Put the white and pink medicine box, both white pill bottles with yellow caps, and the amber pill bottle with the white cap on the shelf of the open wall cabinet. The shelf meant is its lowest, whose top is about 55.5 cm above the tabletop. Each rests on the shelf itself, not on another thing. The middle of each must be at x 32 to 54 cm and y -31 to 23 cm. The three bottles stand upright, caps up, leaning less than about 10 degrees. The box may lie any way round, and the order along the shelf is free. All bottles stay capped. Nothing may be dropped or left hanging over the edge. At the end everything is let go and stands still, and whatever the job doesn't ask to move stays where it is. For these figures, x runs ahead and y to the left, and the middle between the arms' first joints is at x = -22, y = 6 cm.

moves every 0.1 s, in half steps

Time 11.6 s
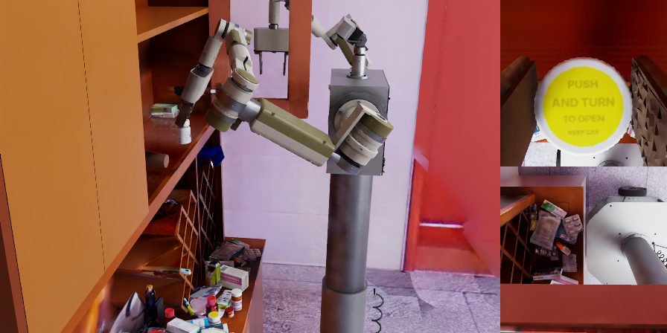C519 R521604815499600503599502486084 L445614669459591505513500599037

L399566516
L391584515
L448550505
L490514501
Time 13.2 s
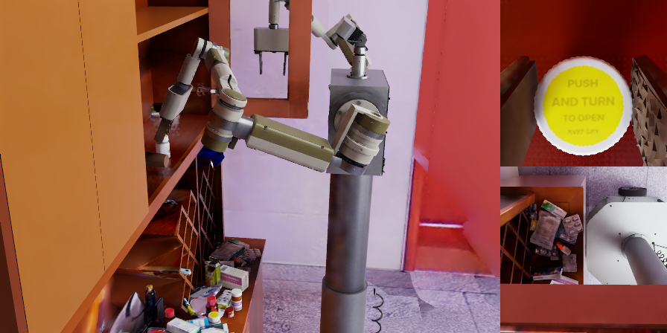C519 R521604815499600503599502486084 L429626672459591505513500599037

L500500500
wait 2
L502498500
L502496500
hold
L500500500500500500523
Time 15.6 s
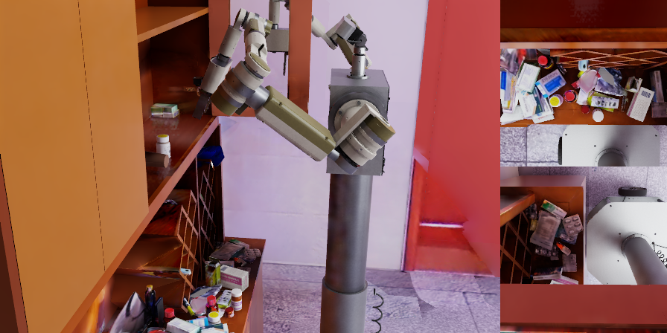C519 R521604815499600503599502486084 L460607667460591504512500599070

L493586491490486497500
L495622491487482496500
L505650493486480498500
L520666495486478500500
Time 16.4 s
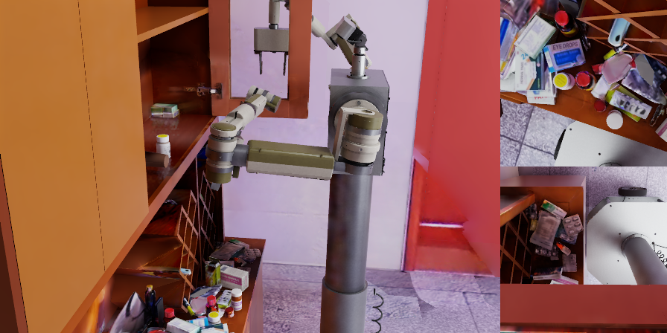C519 R521604815499600503599502486084 L471666667460590482481511597070

L592616526510484503500
L592594526512488500500
L584570523514488500500
L567548519512490498500
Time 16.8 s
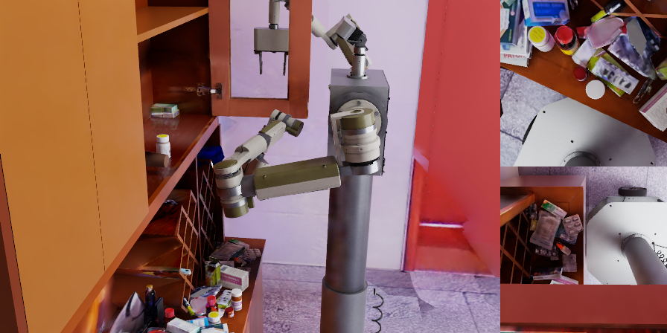C519 R521604815499600503599502486084 L488684671461591486470502595070

L542528512508496497500
L515510506
hold
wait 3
L488524500504488497500
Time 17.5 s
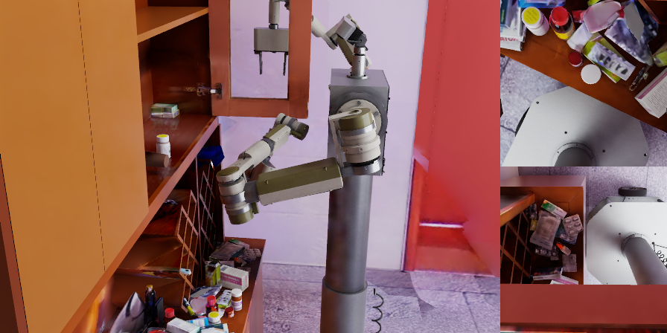C519 R521604815499600503599502486084 L492687673462592488468499595070

L454590492512462486500
L418674463517432479500
L398740407513414480500
L410770349504416485500
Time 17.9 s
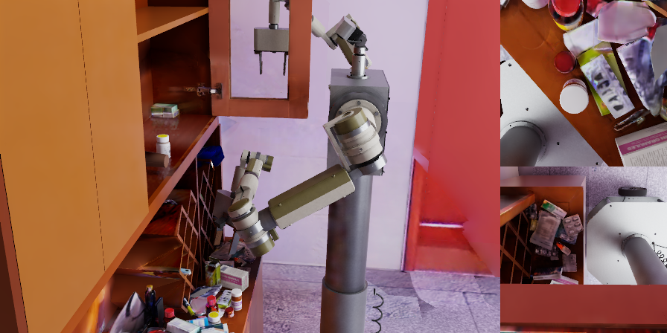C519 R521604815499600503599502486084 L477718666478597486432495573070

L443744320493432491500
L478662358491458495500
L497564436496484499500
L500512486
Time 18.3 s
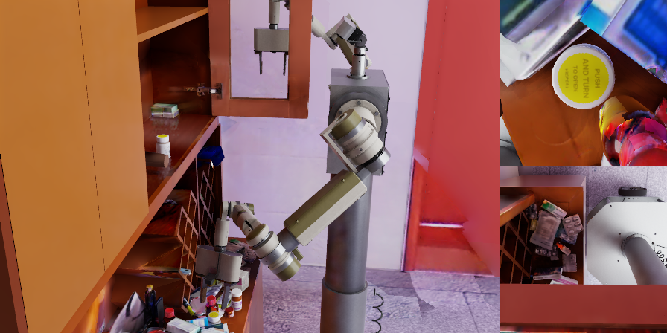C519 R521604815499600503599502486084 L469754638488596477411500546070

hold
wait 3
L500510498500500500495
L500518498500500500495
L502522500500500500492
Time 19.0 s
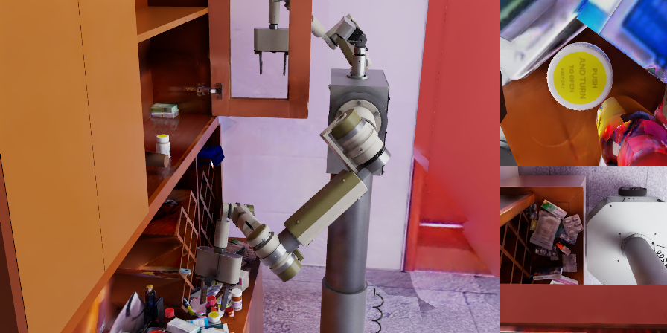C519 R521604815499600503599502486084 L469755639488597477411500546065

L502522500500500500492
L502522500500500500492
L500522498500500500492
L502522500500500500492
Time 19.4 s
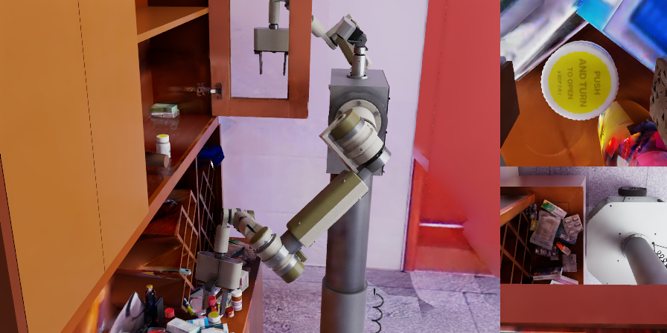C519 R521604815499600503599502486084 L469760639487597477411499546054

L502522500500500500492
L500522500500500500495
L500522500
L500512500
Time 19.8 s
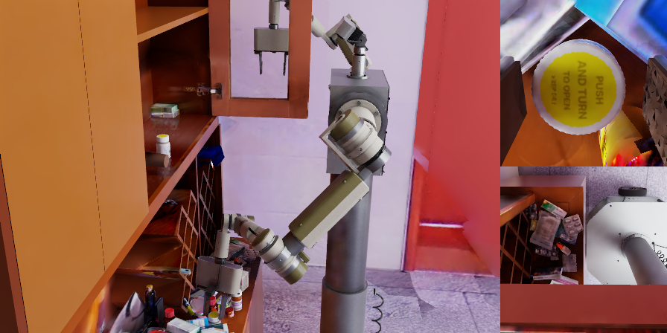C519 R521604815499600503599502486084 L469764639487597477411499546049

L502508500500500498495
L500510500500500500495
L500506500500500500492
L500502500500500500492
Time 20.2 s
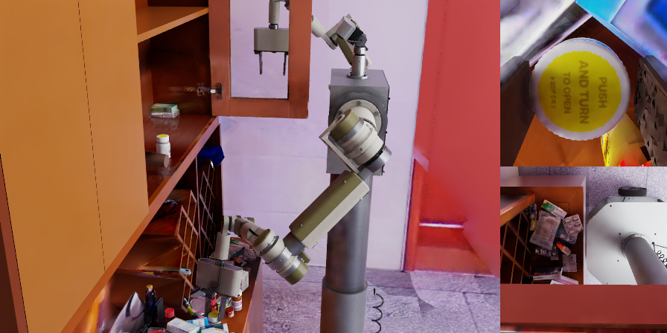C519 R521604815499600503599502486084 L469766639488597477411500546041

L500500500500500500492
L500500500500500500492
L500500500500500500492
L500500500500500500495
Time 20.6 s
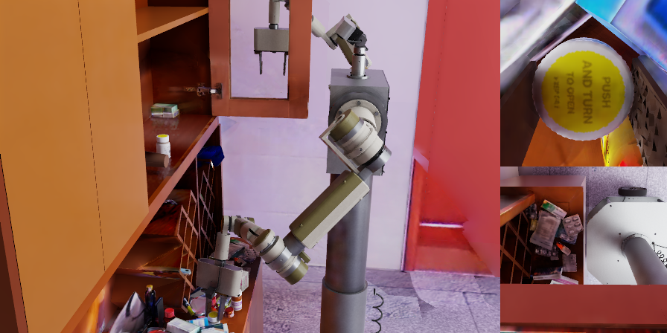C519 R521604815499600503599502486084 L469766639488597477411500546036

L500500500500500500495
L500488500500500500506
L500476500
L498460500
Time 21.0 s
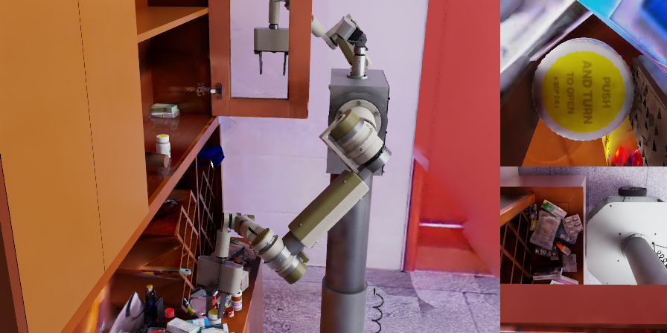C519 R521604815499600503599502486084 L470763639488597477411500546036

L500448500
L498466500
L498490500
hold
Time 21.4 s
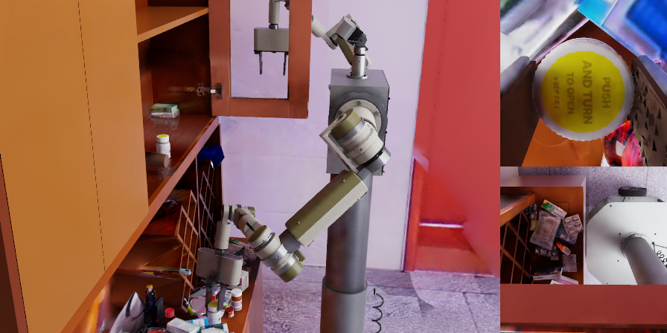C519 R521604815499600503599502486084 L469757639488597477412500547036

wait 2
L500474502
L500450502
L497420506500512500500
L500398512500524500500
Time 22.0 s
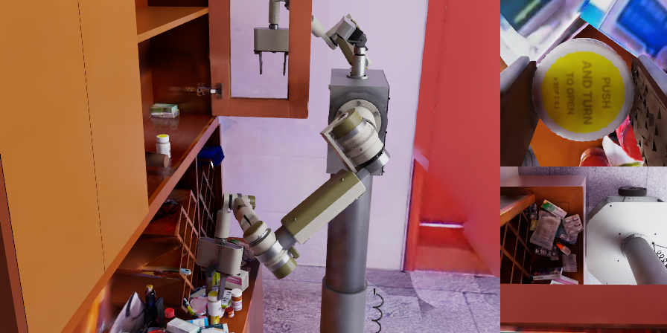C519 R521604815499600503599502486084 L470747640488597477413500549036

L499392522500530502500
L500396528500532502500
L504400540500532500500
L505402550500530500500
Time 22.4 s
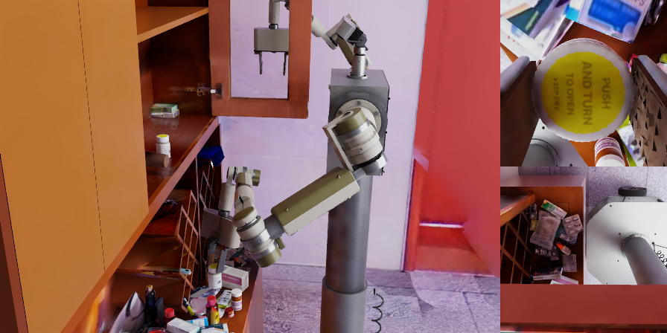C519 R521604815499600503599502486084 L470723646482597481428501569036

L507408564502528502500
L508414570502526502500
L509424578500524500500
L510428583500522500500
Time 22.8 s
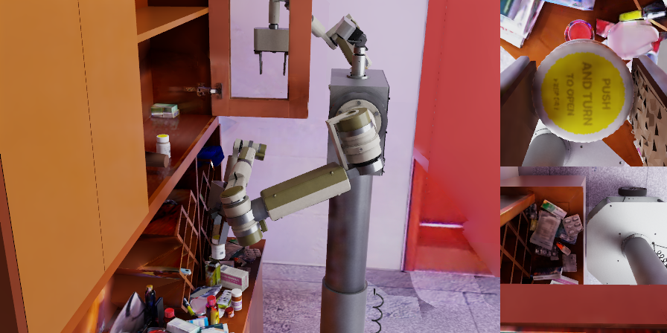C519 R521604815499600503599502486084 L473708659480597485441500580037

L510424583500524502500
L507420578500526502500
L501414568500528500500
L496406559500528500500
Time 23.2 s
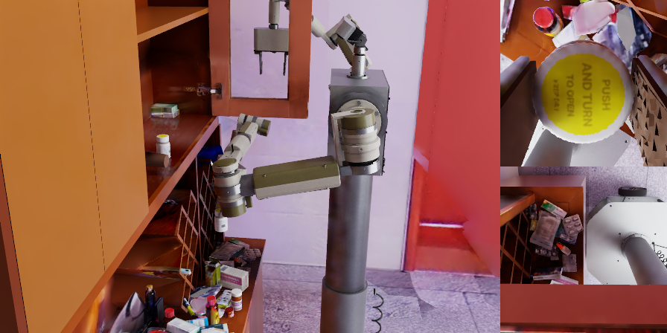C519 R521604815499600503599502486084 L474689676477597489459500591037

L490400546500530502500
L487396536500532502500
L481392525500532502500
L478390515500532502500
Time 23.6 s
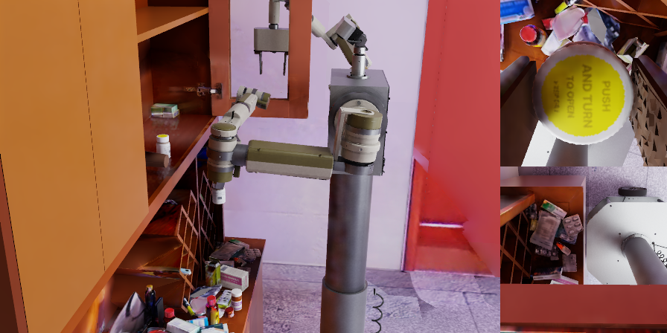C519 R521604815499600503599502486084 L472667684475597495483500599037

L477390507500532502500
L474392504500530502500
L472392504500530502500
L472392504502532502500
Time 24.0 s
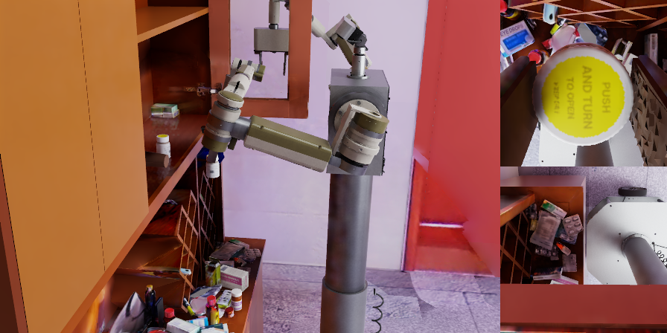C519 R521604815499600503599502486084 L467645685474597502508500600037

L470392504502518500500
L466392503500506500500
L454400506
L445408510
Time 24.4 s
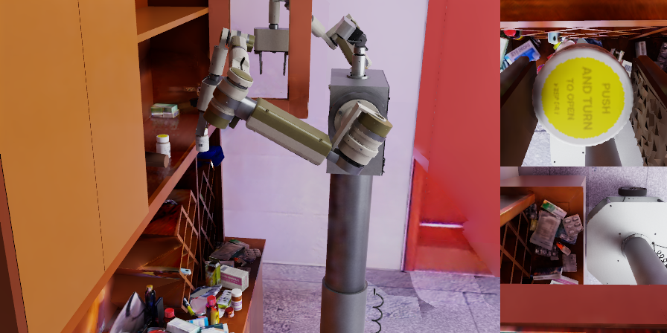C519 R521604815499600503599502486084 L458623686475597504514500599037

L441426510
L441440510
L469468506
L492492503
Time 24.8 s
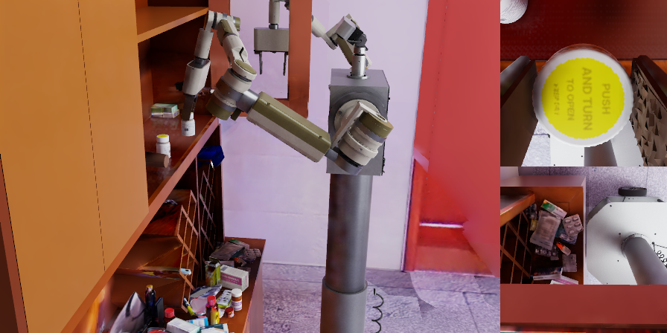C519 R521604815499600503599502486084 L449613687475597504513499599037

L500500500
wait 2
L473522506
L425568512
L419582511
